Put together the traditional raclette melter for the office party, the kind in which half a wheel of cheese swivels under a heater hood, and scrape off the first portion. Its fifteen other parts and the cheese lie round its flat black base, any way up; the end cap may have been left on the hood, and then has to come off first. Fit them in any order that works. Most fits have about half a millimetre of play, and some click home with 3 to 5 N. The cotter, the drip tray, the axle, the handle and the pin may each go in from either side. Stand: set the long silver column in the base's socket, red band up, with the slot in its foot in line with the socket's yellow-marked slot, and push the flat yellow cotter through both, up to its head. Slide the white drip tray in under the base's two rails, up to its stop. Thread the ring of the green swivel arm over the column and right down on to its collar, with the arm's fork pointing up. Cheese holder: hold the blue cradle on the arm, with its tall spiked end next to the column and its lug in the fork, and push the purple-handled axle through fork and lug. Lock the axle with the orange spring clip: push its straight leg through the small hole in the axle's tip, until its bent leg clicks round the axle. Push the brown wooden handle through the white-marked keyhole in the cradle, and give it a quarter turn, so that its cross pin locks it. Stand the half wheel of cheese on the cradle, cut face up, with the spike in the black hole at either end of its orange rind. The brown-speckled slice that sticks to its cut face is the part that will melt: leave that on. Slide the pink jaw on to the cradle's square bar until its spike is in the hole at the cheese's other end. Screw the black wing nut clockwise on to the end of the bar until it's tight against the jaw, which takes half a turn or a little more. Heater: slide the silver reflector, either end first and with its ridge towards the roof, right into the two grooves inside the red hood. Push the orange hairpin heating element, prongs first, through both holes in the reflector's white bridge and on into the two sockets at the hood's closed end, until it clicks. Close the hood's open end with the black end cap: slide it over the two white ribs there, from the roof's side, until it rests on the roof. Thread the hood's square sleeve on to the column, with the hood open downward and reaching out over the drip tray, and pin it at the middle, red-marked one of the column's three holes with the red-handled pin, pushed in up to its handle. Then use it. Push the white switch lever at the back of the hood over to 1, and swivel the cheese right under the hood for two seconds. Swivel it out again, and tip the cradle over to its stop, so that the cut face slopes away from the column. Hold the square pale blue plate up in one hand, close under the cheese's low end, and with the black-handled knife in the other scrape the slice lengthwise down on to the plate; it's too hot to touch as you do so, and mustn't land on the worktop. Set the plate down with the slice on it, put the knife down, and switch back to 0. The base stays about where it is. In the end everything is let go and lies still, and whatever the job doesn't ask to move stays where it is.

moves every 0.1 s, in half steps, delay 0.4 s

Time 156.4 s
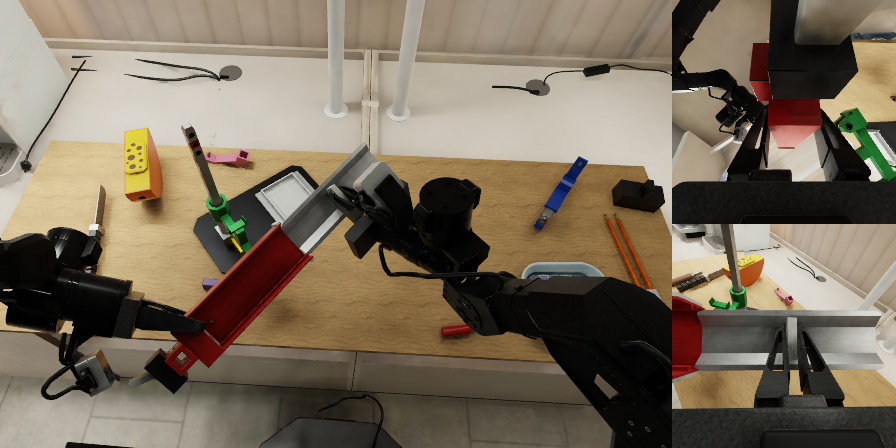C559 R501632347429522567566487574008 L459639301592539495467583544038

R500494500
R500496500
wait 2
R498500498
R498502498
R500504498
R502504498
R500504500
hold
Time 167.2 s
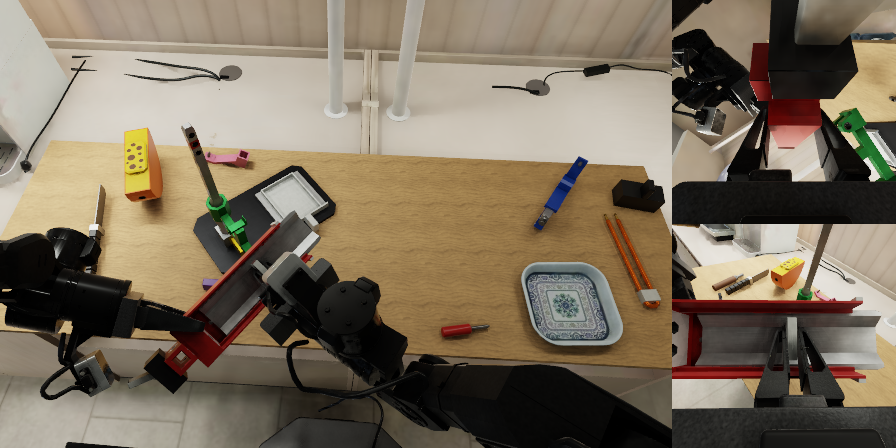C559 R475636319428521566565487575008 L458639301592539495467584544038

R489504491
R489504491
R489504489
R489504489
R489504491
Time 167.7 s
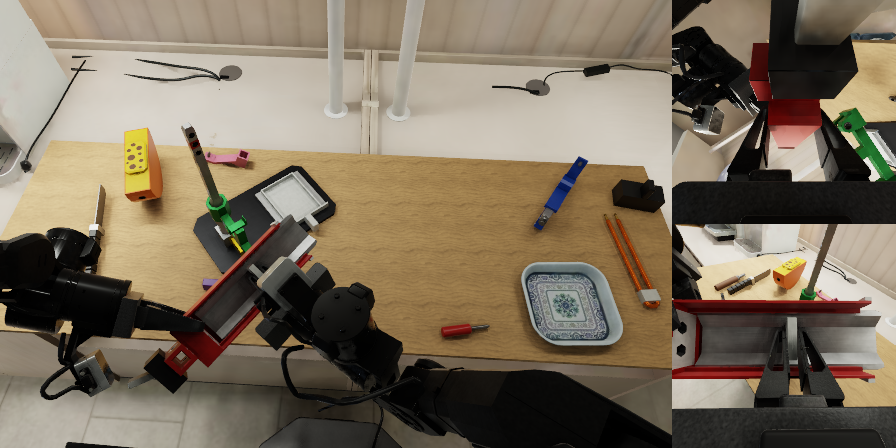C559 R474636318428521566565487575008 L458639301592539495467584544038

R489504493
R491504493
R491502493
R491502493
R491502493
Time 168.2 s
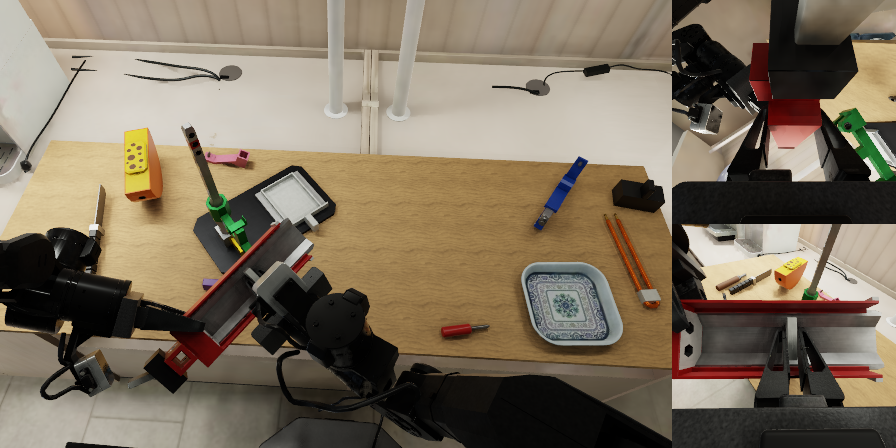C559 R473636317429521567566487574008 L458639301592539495467583544038

R491502493
R492502495
R492502495
R493502492500498502514
R493502492500498502512
R494502494500496500508
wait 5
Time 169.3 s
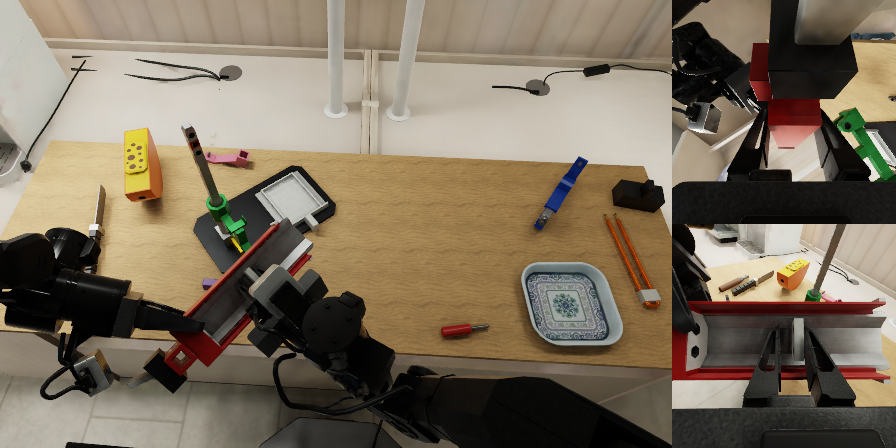C559 R472636316428521566565488575019 L458639301592539495467584544038

R521496481
R542490463
R551486456
R549486462500502498500 L496500504
R560496472496504496500 L496500504
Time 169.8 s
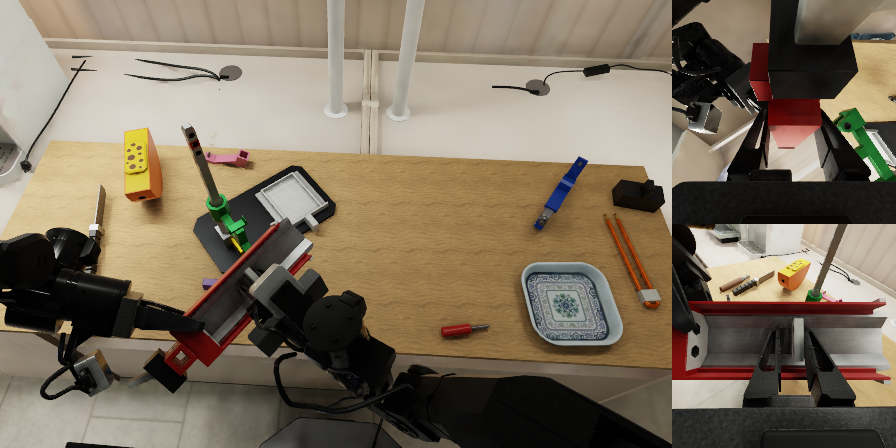C559 R473637316427520566565488575019 L459639301592539495467584544038

R575502483492506495500
R582510500487508493500
R585518514485510489500
R581520518485512489500
R580520522485512491500
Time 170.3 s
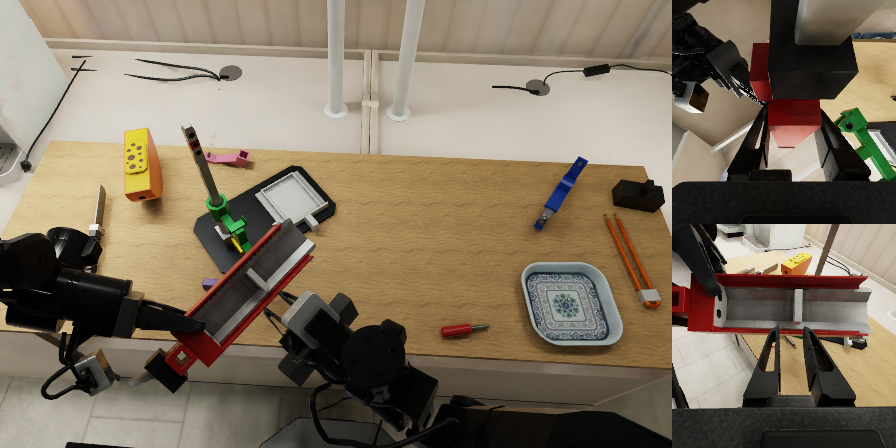C559 R483635306427523564563488577019 L459639301592539495467583544038

R578524529483512491500
R580528532481514489500
R560516524489512493500
R560510524490512495500
R568516525486512495500
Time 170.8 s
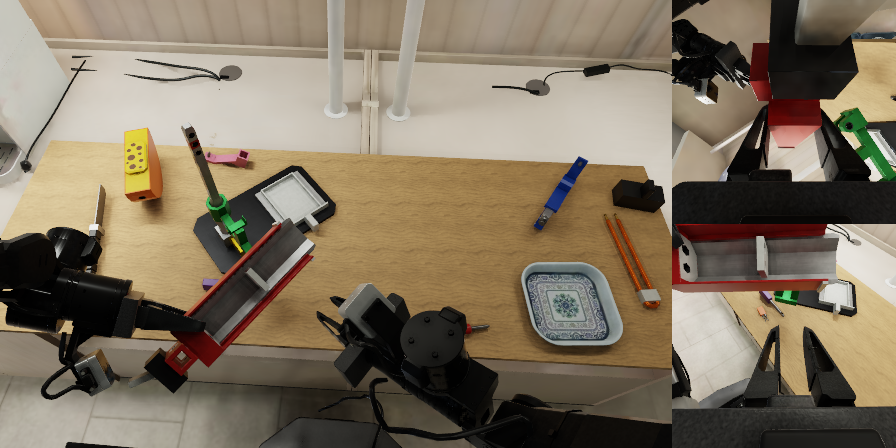C559 R499640308431537562565494576019 L459639301592539495467583544038

R581520534483516493500
R556512524490512495500
R558508522490512499500
R568512521486514499500
R584516528484518497500
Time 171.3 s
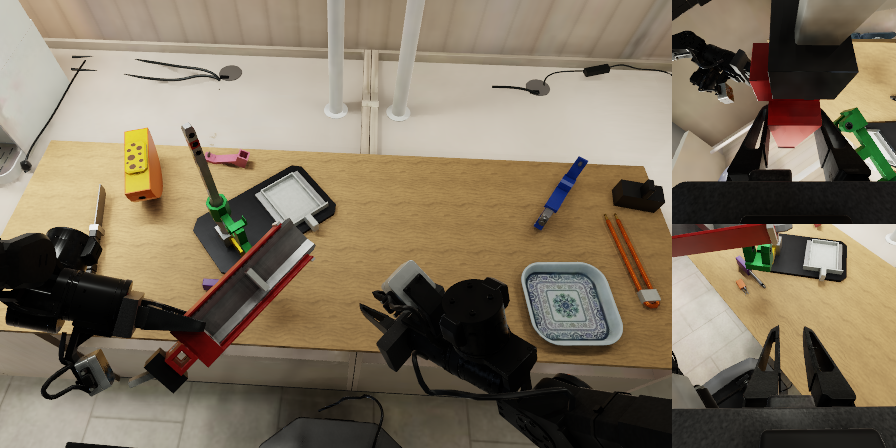C559 R516647313438552559570502572019 L459639301592539495467583544038

R560510520490512497500
R562508520492514499500
R572508519490514501500
R586512522486518501500
R563508516492514501500
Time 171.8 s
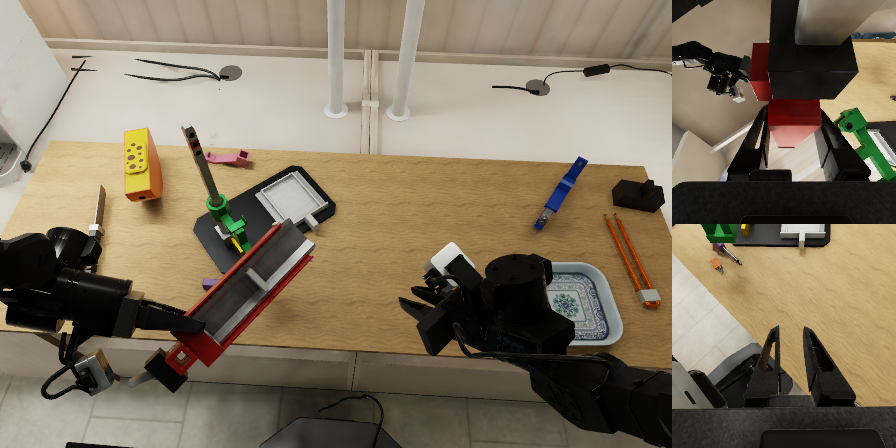C559 R529651317443560556575510565019 L459639301592539495467583544038

R563508514494514502500
R573512513490516503500
R587516516488520503500
R563510512492514501500
R563510510494514502500
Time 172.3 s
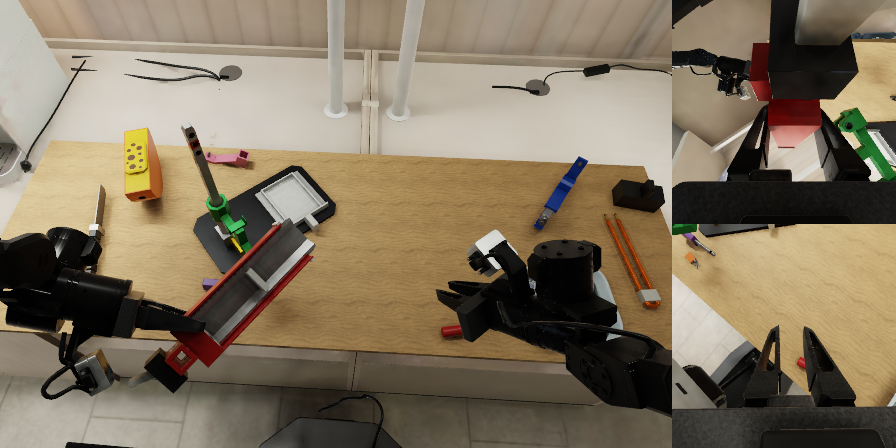C559 R542653320445563555578518559019 L459639301592539495467583544038

R573510509496516504500
R589514510494520502500
R563512506496514500500
R563510506498514502500
R573510505500516502500
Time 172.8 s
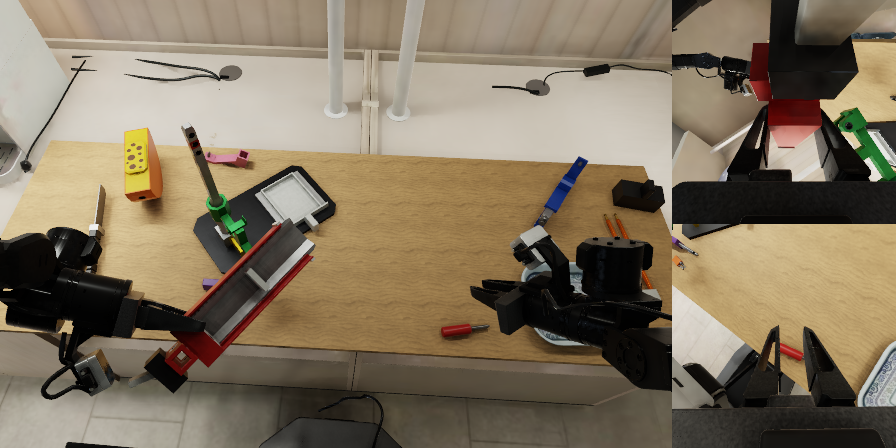C559 R557655322447564556583525550019 L459639301592539495467583544038

R591514506498520502500
R562512502498514502500
R564512500500516500500
R572512497504516500500
R588516496504520500500
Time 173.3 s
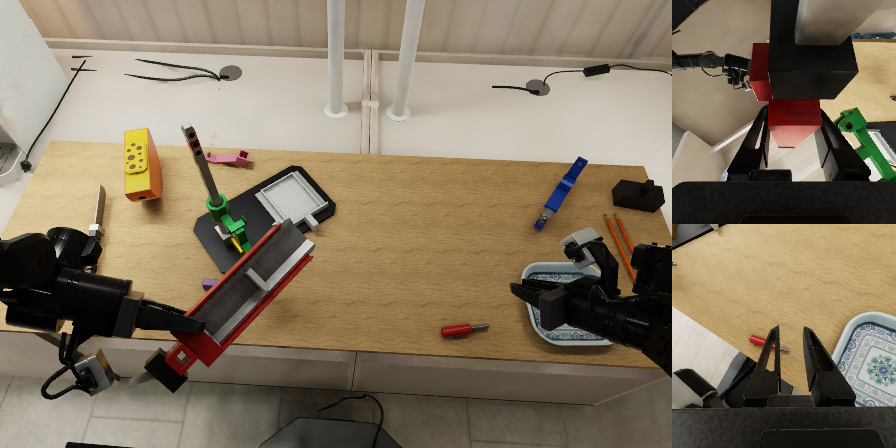C559 R573658323450562560586528541019 L459639301592539495467583544038

R562516496500514500500
R560516494502514498500
R570514493506514496500
R586518492506518496500
R562516494502514496500
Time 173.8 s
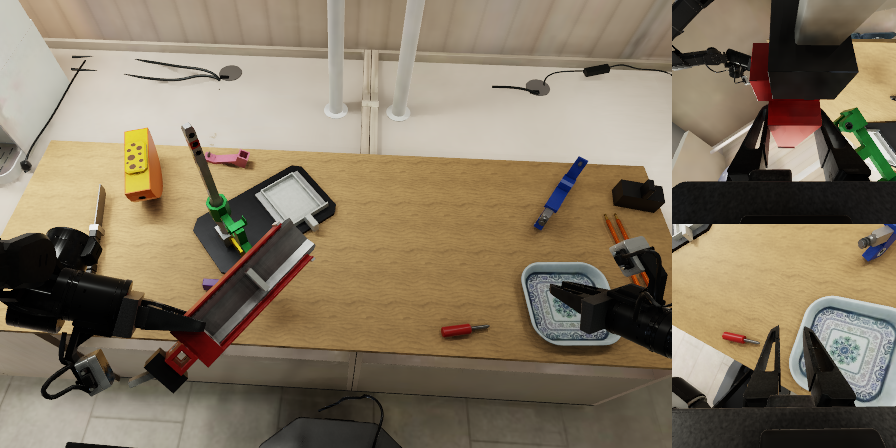C559 R588660323456560567590530533019 L459639301592539495467583544038

R562516492502514494500
R571516489505514492500
R585522486507518491500
R559518490504514494500
R557520488503514492500
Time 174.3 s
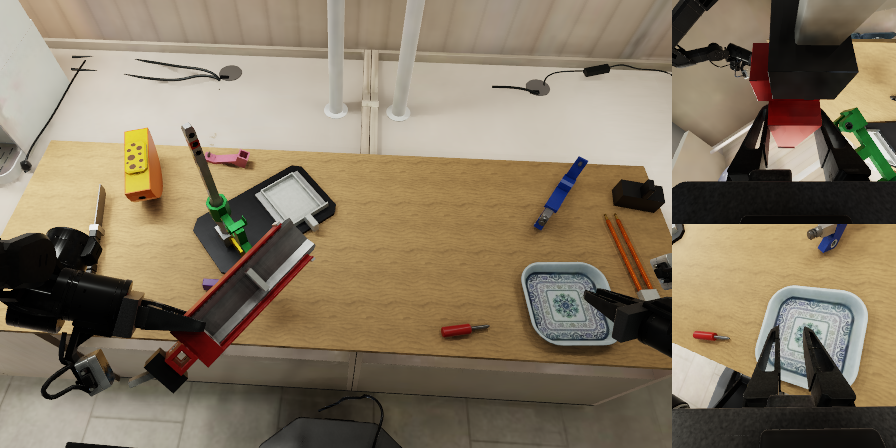C559 R601663322462557573593526528019 L459639301592539495467583544038

R567522485505514488500
R581530480505516488500
R555522484501512492500
R555526488501512490500
R564528492503512484500
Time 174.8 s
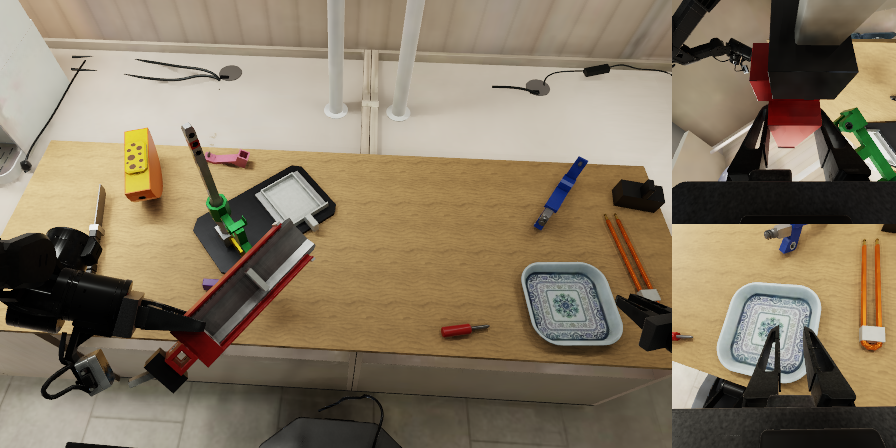C559 R617666320474554580596517520019 L459639301592539495467583544038

R568532491501514486500
R558528492501512488500
R538516493499510492500
R526518502500508494500
R523520508500506494500
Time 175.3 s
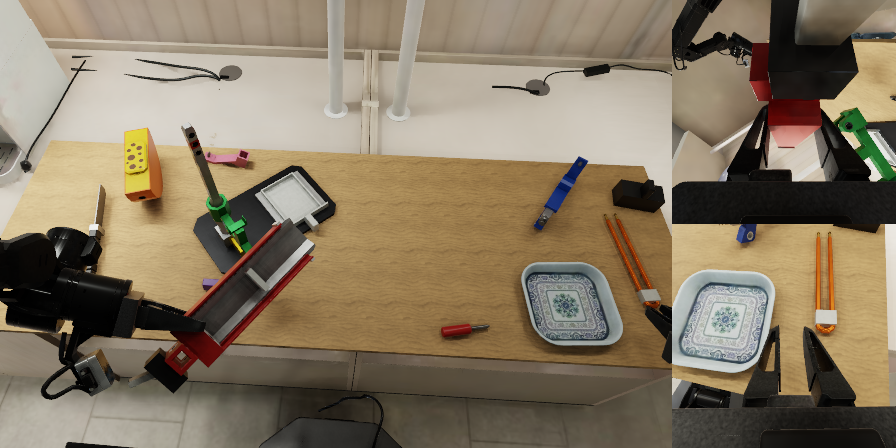C559 R630672319484552584599508513019 L459639301592539495467583544038

R519524509498506494500
R517518507498504496500
R515512507498504496500
R517514507498504496500
R515514507498504496500
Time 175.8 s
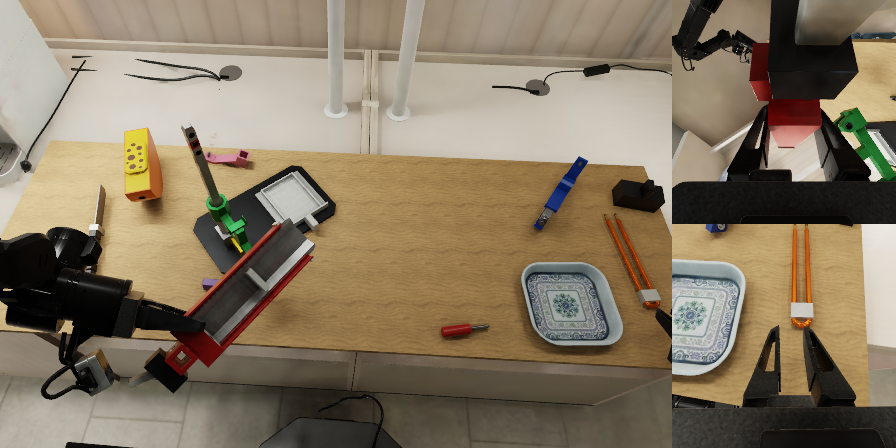C559 R636676320490551585600503509019 L459639301592539495467583544038

R514514505498504496500
R512510503498504496500
R512506501498504496500
R510504499
R510502497
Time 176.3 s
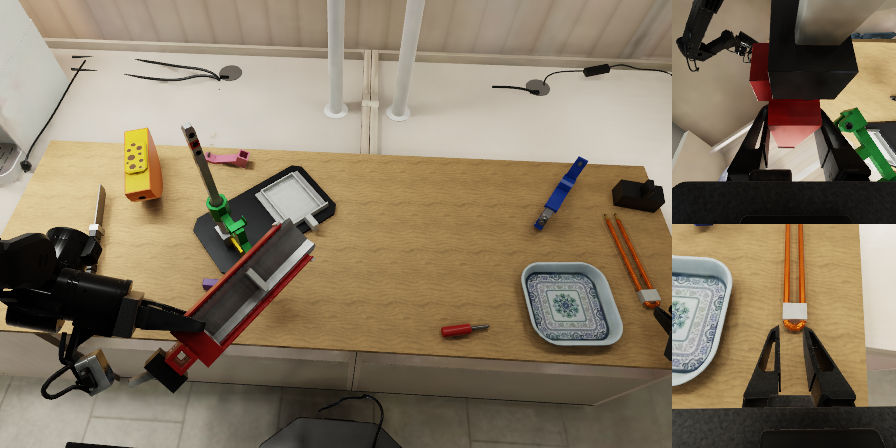C559 R637679322491551585600502509019 L459639301592539495467583544038

R508502497
R508502495
R508502495
R506502498
R504500498
hold
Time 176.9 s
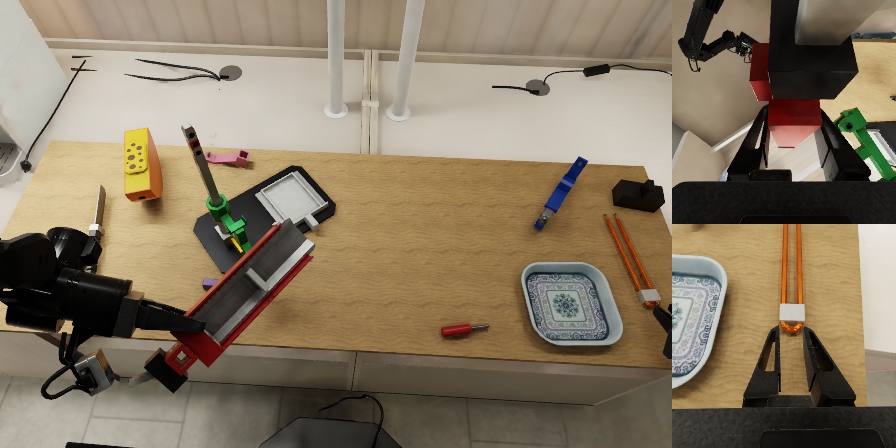C559 R638680323492552585600501509019 L459639301592539495467583544038

hold
hold
R500500500500500500526
R500500500500500500526
R500500500500500500514
hold
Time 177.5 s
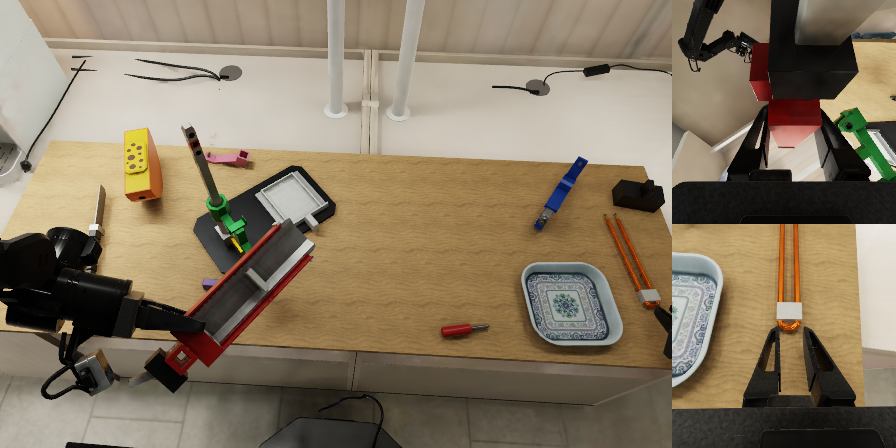C559 R639680323493552585600500508019 L459639301592539495467583544038

hold
hold
hold
R499510512500502500500
R498516524
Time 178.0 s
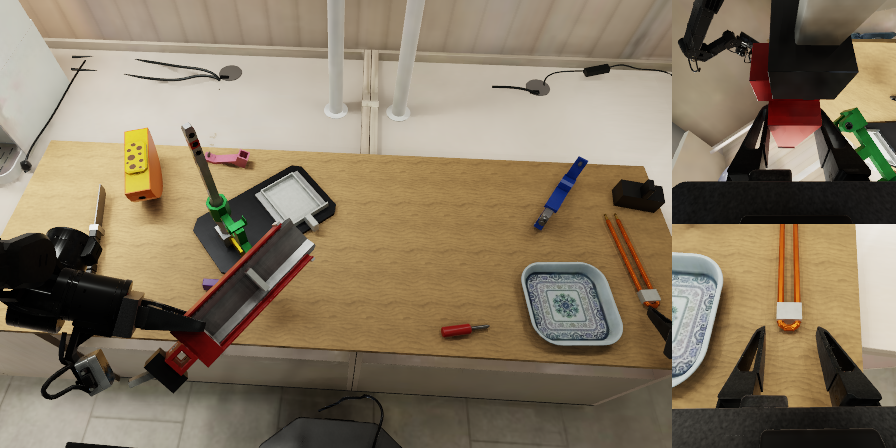C559 R639680323493552585600500508044 L459639301592539495467583544038

R492520527500502500500
R491518521
R495512516
R495510514
R497510514
R497508516
R499510516
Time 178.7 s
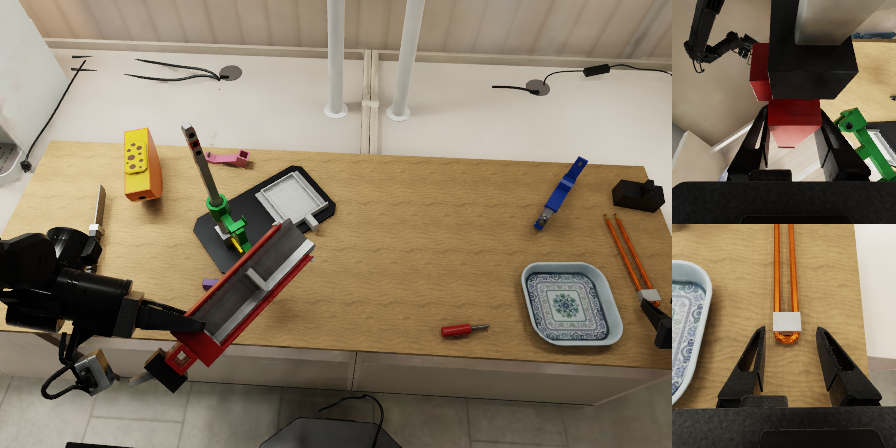C559 R639683327496552585600499505044 L459639301592539495467583544038

R497508512
R498504506
hold
hold
hold
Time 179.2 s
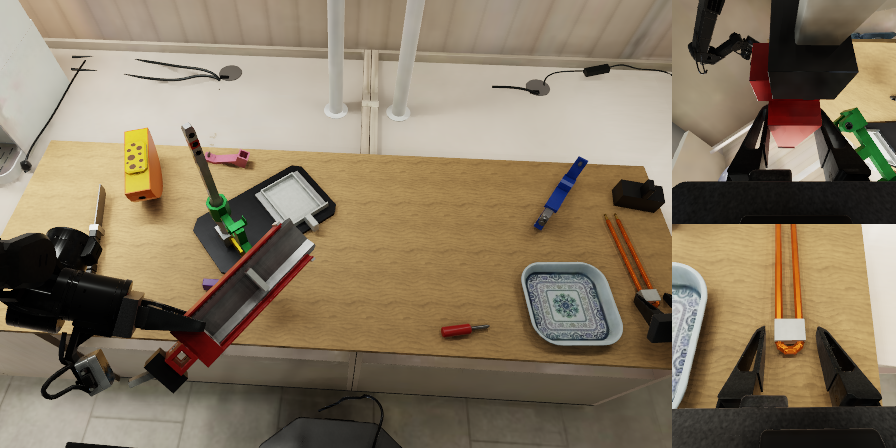C559 R638685330496552585600500505044 L459639301592539495467583544038

R498502502500498500473
R498502502500498500473
R498502500500500500485
R498502500500500500490
R498502500500498500490
R500500500500500500490
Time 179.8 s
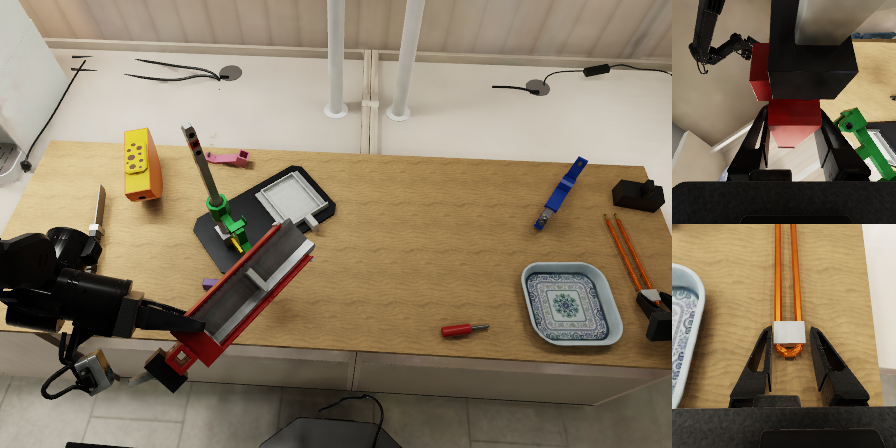C559 R638685331496552585600500505030 L459639301592539495467583544038

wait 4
R496470502500496500490 L486498497508500505490
R492442507502494498490 L472498496519500509490
R495446508504496496490 L478496498514500505490
R482448525507486487490 L470494494519500509490
R462456535507474485490 L457496487527502514490
R468468528505480490490 L467492492519498511490
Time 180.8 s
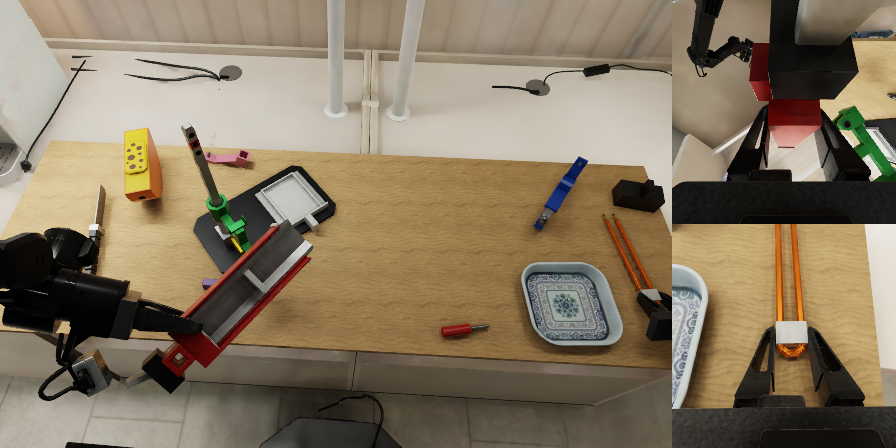C559 R637684331494553584600501506028 L457640301591542496465580548038

R470464530507480487490 L467494486517500511490
R458464535507474483490 L456496479525504516490
R466468528507480489490 L467494486517500511490
R464468529507480489490 L469494480519502513490
R454466531509474485490 L460496469525508518490
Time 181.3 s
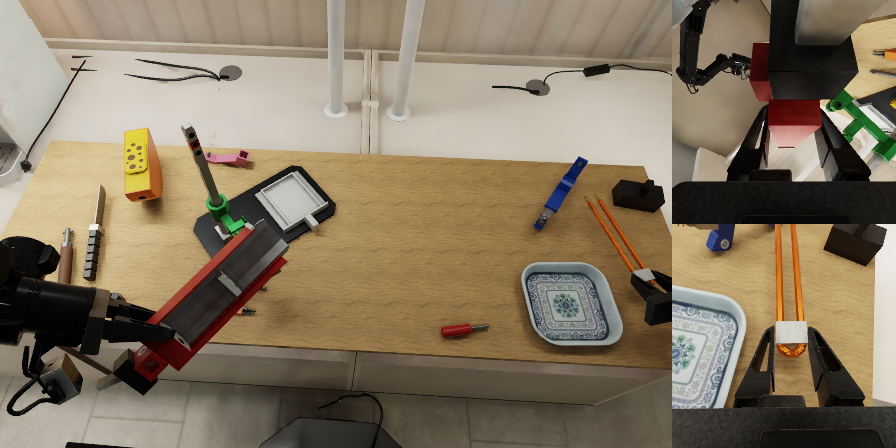C559 R631674337486551585597491522028 L448639298586551503460565564038

R440458536513468483490 L455494461525508520490
R438458536513468483490 L459494457523510520490
R461470523507480489490 L476496470513506513490
R459470521509478489490 L482496473509504509490
R448464524513472485490 L480498467513510513490
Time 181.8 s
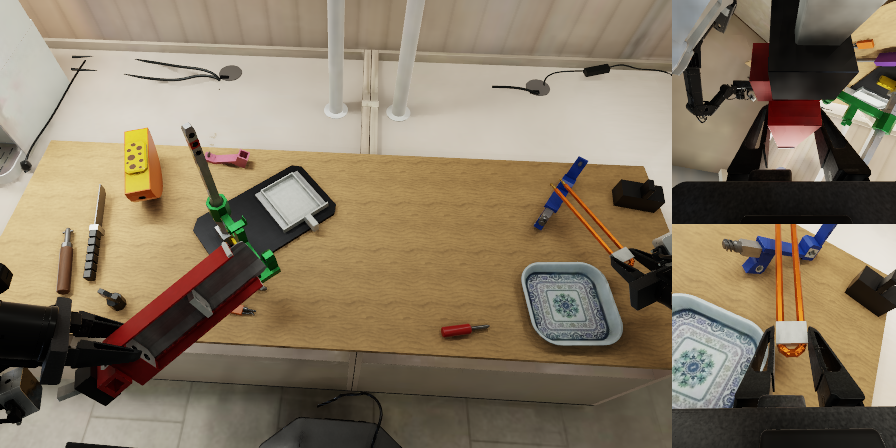C559 R618668344472549583588478543028 L438638292578561511456542580038

R459468519509480489490 L486496473509506509490
R455466517509480491490 L497498486
R445464518513474487490 L500500494
R455468517511478489490 L500502496
R453466515511478491490
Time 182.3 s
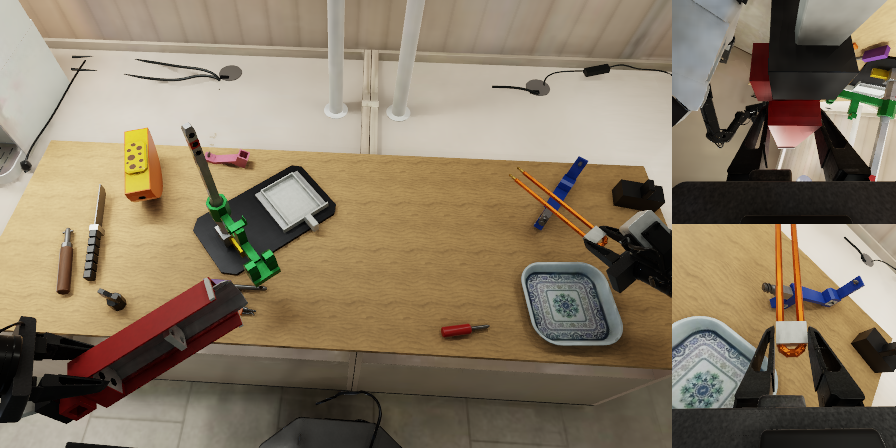C559 R606663350460547578574467558028 L432636285572568513459526587038

R445464514513474489490
R455468511511480491490
R451466509513480491490
R442464508515474489490
R452468505511478491490
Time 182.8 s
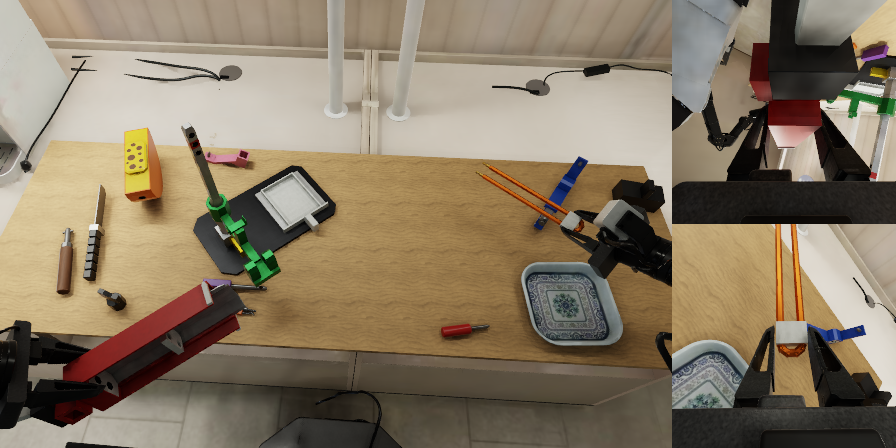C559 R594657353448545573557455569028 L432636285571569514458526587038

R450466505514480493490
R440462504515474491490
R450466502513478491490
R450464500514480493490
R442462496518476493490
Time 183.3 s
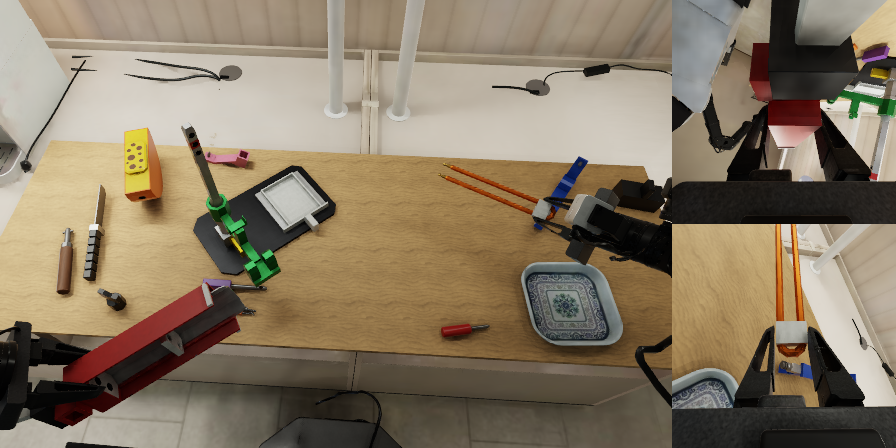C559 R582652354439543566541445573028 L432637285572569513459526587038

R452466497514480493490
R450464496514478493490
R441460492518474493490
R449466494514480495490
R449464490516480495490
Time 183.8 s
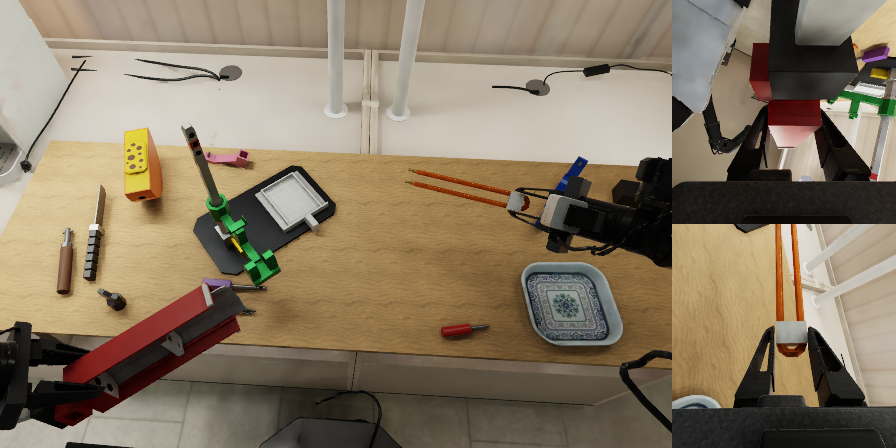C559 R568646354429541557521435573028 L432637284572569513459526587038

R443462486518474495490
R451464487514478497490
R449464486516480497490
R444462480520476495490
R450464479516478497490
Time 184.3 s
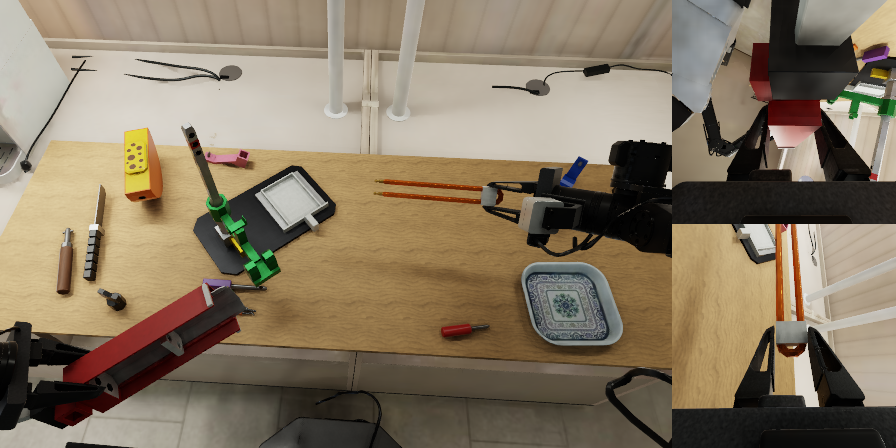C559 R555640352421539547503426567028 L432637284572569513459526587038

R450462479516480497490
R444462474518476497490
R450464477516478499490
R452464475516480499490
R448462470518476499490
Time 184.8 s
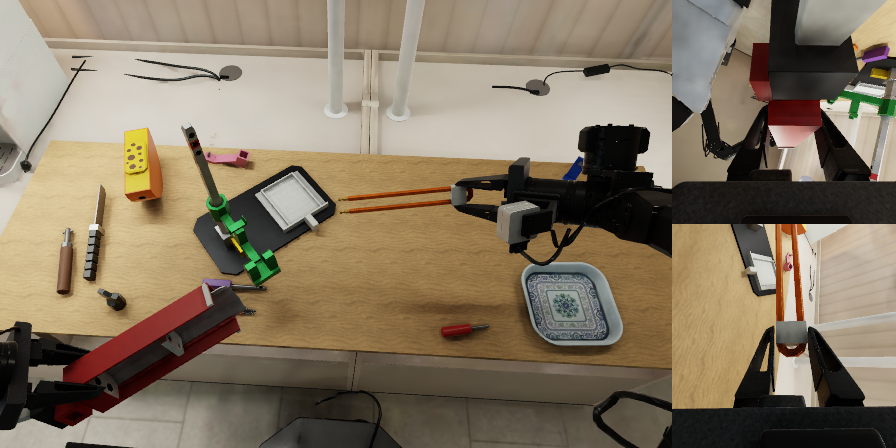C559 R544634348415537537490419558028 L432637284572569513459526587038

R454464469516478499490
R454464469516480501490
R449462463520478501490
R453464465518478501490
R455464461516478501490
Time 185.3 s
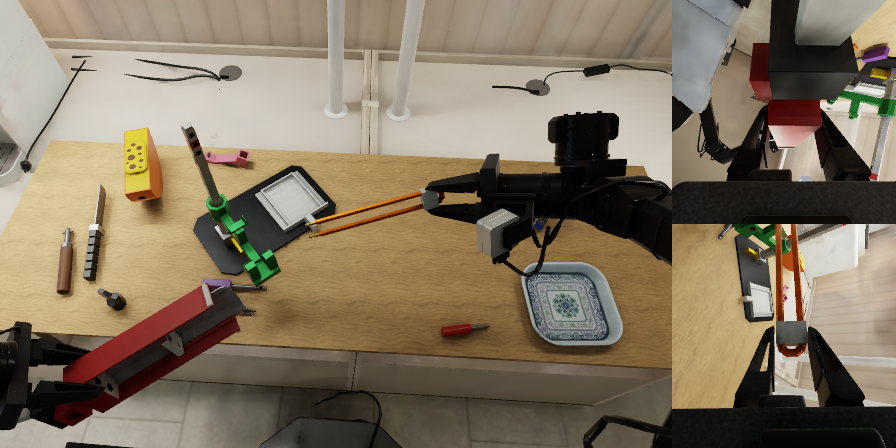C559 R530627341409535523477412542028 L432637284572569513459526587038

R451464459518478501490
R459468463514482501490
R459472463512484503490
R455478459512484503490
R445490456510488501490
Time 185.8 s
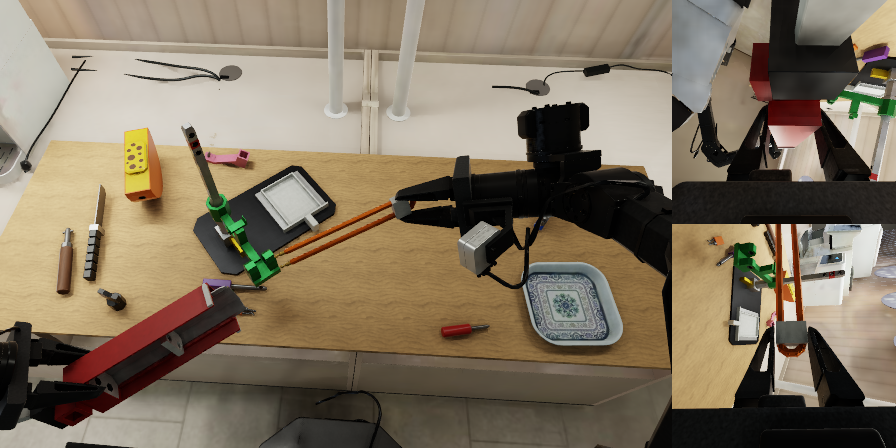C559 R520622334406533512471408526028 L432637284572569513459526587038

R443500460504494502490
R447508464
R456508469
R462504473
R479498483
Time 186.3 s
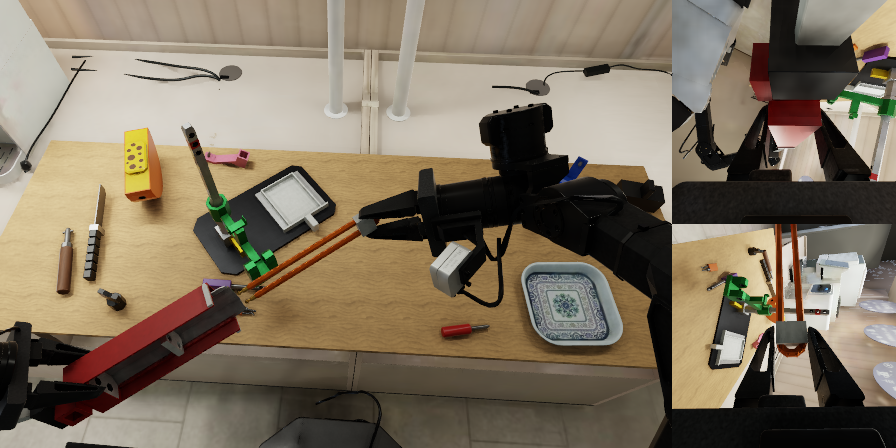C559 R506619324405532503469406515028 L432637284572569513459526587038

R485496487
R485498489
R481496487
R485496489
R487494491
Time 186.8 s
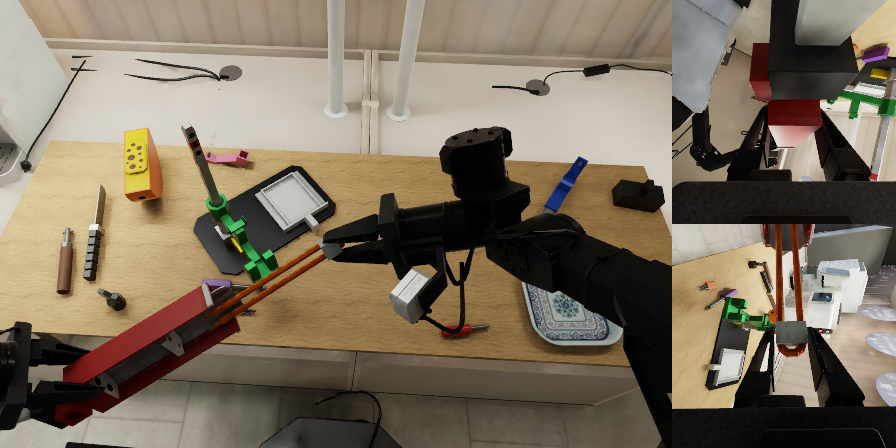C559 R499622319405532502469406515028 L432637284572569513459526587038

R489496491
R487494491
R489494491
R494494494
R500492496
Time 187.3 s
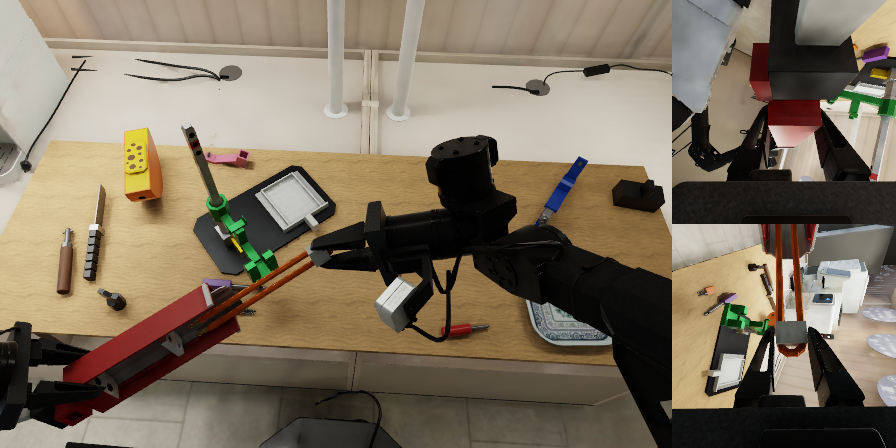C559 R494623317405532502469406515028 L432637284572569513459526587038

R502492498
R502492500
R500490500
R500490500
R500492500
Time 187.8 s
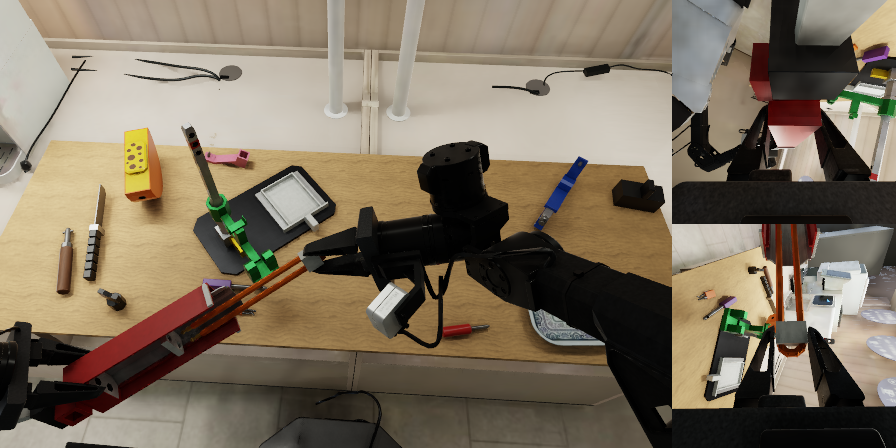C559 R493623316405532502469406515028 L432637284572569513459526587038

R500496500
hold
hold
hold
R500502496502502502490
